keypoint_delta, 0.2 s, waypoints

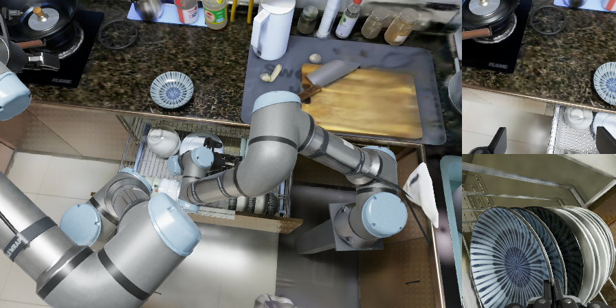R 44 1196 462, 79 54 30, 61 -59 -53, 6. L -488 636 494, -4 88 47, 100 1 6, 88. Camera 1050, 1 93 37, 100 -1 0

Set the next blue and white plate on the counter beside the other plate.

R489476495504497497497504503
